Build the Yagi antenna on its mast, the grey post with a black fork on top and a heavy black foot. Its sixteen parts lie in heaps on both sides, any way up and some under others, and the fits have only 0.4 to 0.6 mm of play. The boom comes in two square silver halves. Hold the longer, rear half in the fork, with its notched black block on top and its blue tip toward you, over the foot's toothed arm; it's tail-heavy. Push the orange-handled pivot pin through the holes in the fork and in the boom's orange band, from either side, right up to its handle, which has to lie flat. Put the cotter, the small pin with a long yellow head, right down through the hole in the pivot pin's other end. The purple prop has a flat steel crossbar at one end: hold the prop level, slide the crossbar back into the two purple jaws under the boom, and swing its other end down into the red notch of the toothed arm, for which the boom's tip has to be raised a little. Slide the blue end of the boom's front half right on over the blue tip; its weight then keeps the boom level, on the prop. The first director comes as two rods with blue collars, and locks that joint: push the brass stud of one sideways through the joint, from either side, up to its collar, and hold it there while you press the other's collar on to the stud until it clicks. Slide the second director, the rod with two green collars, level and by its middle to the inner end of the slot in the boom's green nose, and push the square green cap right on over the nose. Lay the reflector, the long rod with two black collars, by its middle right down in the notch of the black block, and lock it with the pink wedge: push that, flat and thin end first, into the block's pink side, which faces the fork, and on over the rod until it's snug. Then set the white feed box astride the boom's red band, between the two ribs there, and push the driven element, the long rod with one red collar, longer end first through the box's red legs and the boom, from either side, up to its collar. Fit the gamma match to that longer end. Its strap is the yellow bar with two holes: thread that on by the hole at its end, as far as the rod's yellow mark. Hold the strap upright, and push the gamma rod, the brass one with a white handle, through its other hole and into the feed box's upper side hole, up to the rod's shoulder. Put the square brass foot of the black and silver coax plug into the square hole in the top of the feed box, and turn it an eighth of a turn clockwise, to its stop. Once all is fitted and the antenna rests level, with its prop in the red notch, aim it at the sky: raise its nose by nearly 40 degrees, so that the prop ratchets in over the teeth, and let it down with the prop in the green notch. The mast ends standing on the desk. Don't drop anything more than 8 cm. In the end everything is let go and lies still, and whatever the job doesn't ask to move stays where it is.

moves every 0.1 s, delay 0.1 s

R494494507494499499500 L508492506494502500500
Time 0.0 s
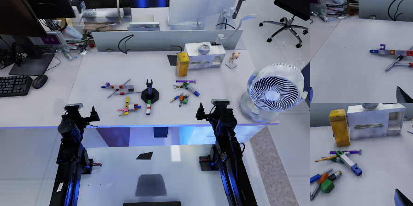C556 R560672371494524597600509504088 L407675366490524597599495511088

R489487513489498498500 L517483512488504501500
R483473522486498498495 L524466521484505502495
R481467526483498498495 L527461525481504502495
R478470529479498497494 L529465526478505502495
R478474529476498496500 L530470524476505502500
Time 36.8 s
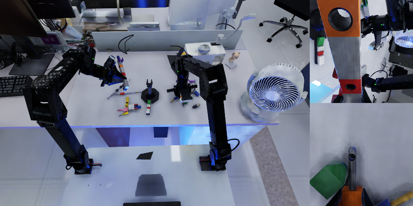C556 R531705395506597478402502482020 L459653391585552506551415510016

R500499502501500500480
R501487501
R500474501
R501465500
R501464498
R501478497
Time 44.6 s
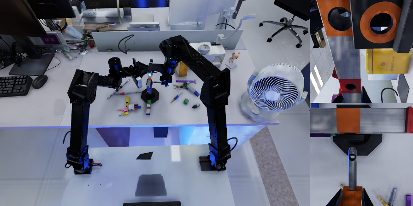C556 R503674403475597503509500600020 L489668425598499518501600501016

L500511500
L500508500
L500506500
L500505500
L500505500
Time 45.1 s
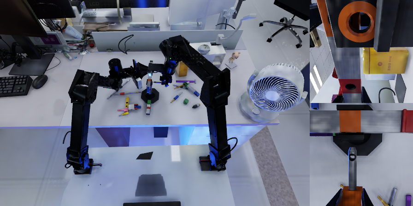C556 R503674403475597503509500600020 L489669425598499519501600500016

L500505500
L500504500
L500503500
hold
hold
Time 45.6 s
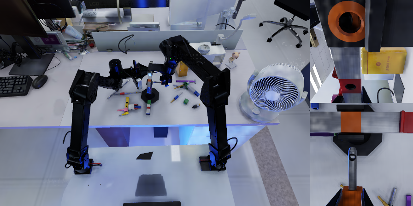C556 R503674403475597503509500600020 L489671425598500518500600499016

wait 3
R499500500 L499501500
R497500500 L500502500
R496500500 L500502500
R496500499
R497500499
R498501499
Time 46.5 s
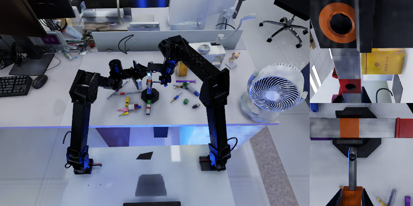C556 R501673403475597503509499600020 L489671425598500518500600499016

R498501499
R498500499
R498500499
R498500499
R498500498
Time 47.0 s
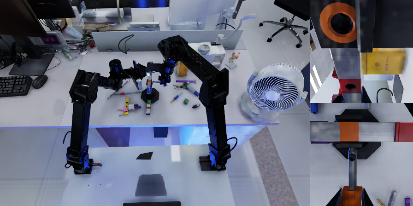C556 R500674403475597503509499600020 L489671425598500518500600500016

R498500499
R498500499
R497500500
R496500500500499499490
R495500500
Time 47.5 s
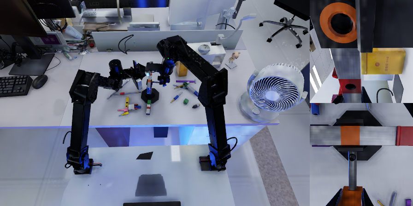C556 R499674403475597502509500600020 L489671425598500518500600500016

R495500501
R495500501
R495500501
R496500501
R496500501
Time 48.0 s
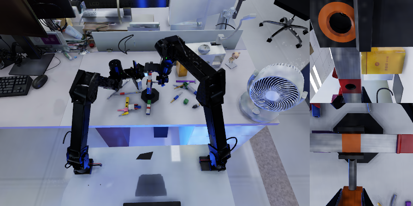C556 R498674403476597502508500600020 L489671425598500518500600500016

R497500501
R497500501
R497500501
R497500501
R497500501
R497500501
hold
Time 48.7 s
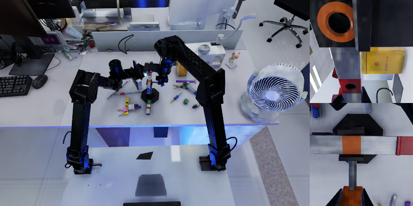C556 R497674403476597502508500600020 L489671425598500518500600500016

hold
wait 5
R499500500
R496500500
R494500501
R492500501
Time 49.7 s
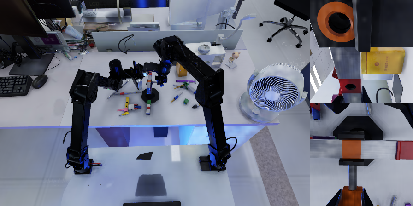C556 R497674403476597501508501600020 L489671425598500518500600500016

R490500501
R490500501501500502490
R491500501
R490500502
R489500502
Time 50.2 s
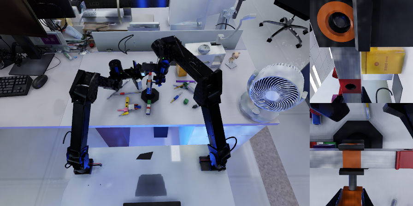C556 R494674403476597502509500600020 L489672425598500518500600499016

R489500502
R491500501
R492499501
R495499501
R498500500
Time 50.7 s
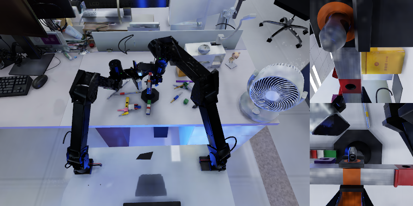C556 R490674404475597502508500600020 L489672425598500518500600499016

R499500500
hold
L500500500501500500508
hold
hold
hold
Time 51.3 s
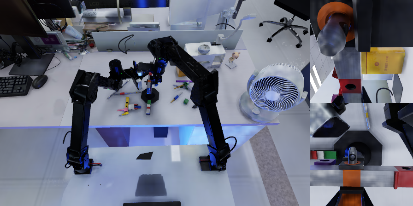C556 R490674404475597502509500600019 L489671425598500518500600500016

hold
L500505500493500501500
L500509499486500502500
L500513499481500502500
L500513498480500502500
L500513497479500502500
L500514496479500502500
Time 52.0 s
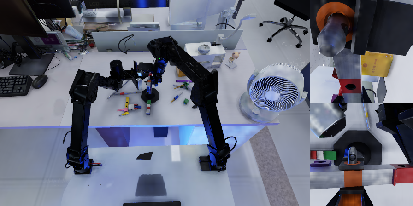C556 R490674404475597502508500600019 L489676425598505518499598480016

L500513495479500502500
L499513495479500502500
L499511494481500502500
L499509494483500502500
L500508494486500501500
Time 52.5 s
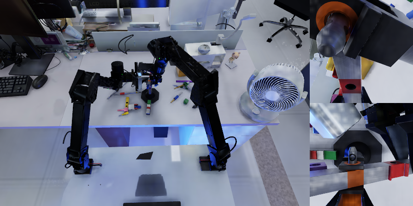C556 R490674404475597502508500600019 L488682423598512516497587451016

L499507494486501501500
L499507494486501501500
L500507493486501501500
L500504495490501501500
L500502497494500500500
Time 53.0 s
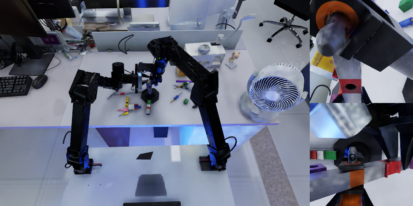C556 R490674404475597502508500600019 L488685421598516513496577437016

L500500498497500500500
hold
hold
hold
R500499500500500501514 L499499499499500500516
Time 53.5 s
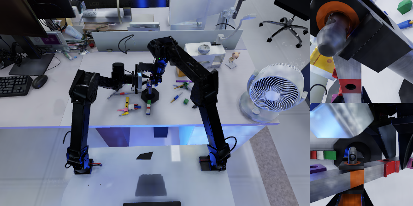C556 R490674404475597502508500600019 L488685420598516513496576436016

R500499500500500501511 L500499499499500500516
R499499500500500501509 L500501499499500500510
R499500496 L500503499
R499500496 L500503499
R499499497 L500503499
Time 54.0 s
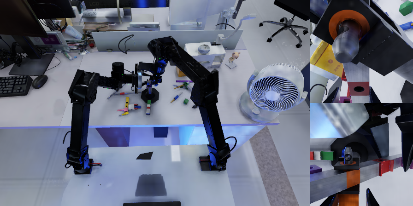C556 R490674405474597504509498600029 L488684420598516513496576435031

R499500497 L500502499
R499500497
R499500497
R503489497 L488499499
R511479500 L476497498
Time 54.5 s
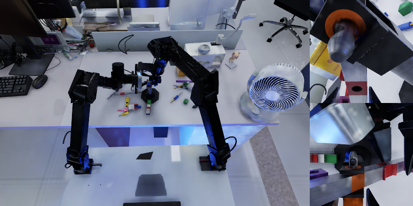C556 R489672403472596502508501600029 L488685420598516512496575434031

R528477502501501497500 L466497488493494507500
R543483502500501496500 L464497478487488513500
R548491503500501495500 L469502469482483518500
R543495503501501496500 L471508466479480520500
R526501501501500496500 L471511465477479521500
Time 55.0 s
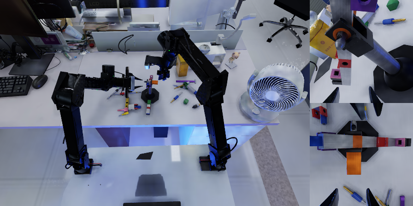C556 R501663403471596502509501600029 L473684409589538525497560420031

R515502503501500496500 L471511464476479521500
R508502504502500496500 L471512462475479521500
R508502503501500496500 L470513461475478522500
R509503503501500496500 L469513460475478522500
R509503503501501496500 L468513459475478522500
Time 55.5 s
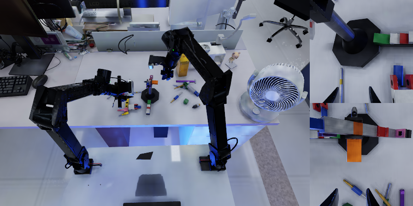C556 R503663403471596502508501600029 L460686391561573530511530405031

R509504503501501496500 L467512458474478522500
R506503502 L466510457475478522500
R503501501 L470507462478480520500
L474506467481482517500
L484504480488489511500
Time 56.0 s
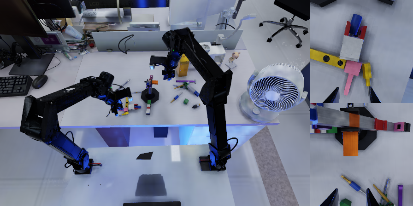C556 R505664404474597503509500600029 L448690374528595514536503407031

L491501491495495505500
L497500498
L498500499
L498500499
L498500498
L498500498
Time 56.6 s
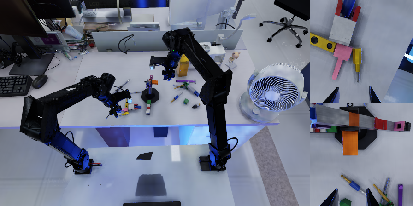C556 R505664404474597503509500600029 L446690371524596511540501408031

hold
hold
hold
hold
L502512501
L504525503500499500500
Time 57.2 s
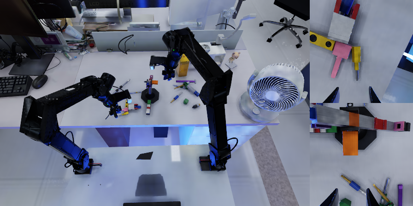C556 R505664404474597503509500600029 L446691371524596511540501408031

L506531504
L507529505
L507522505
L506518505
L504509504501500500468
